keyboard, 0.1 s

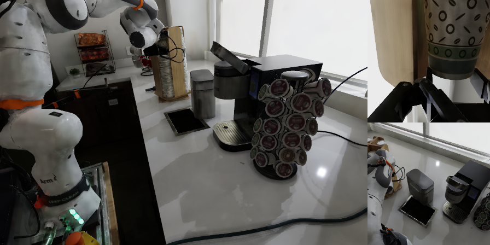R -142 55 1204, 21 -1 98, -98 0 21, 55. Camera 495, -4 49 87, 100 9 0

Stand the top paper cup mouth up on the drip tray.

> f2
